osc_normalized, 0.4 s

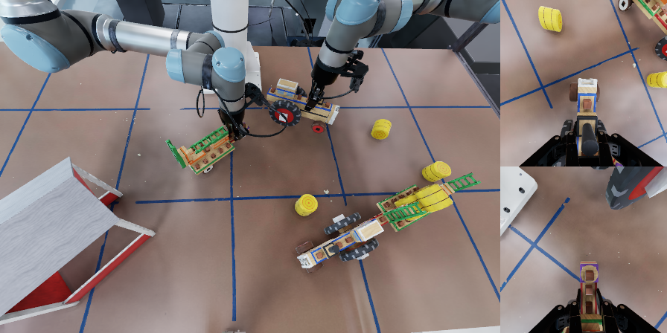R 376 2 60, -1 1 -100, 79 61 0, 31. L 319 265 154, 2 -4 -100, 92 -40 3, 32. Camera 803 5 700, -42 7 -90, 6 100 5

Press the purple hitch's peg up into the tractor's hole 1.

[0.002, -0.001, -0.002, 0.000, 0.000, 0.000, 0.51, -0.317, -0.229, -0.089, -0.069, -0.003, 0.946, 0.49]
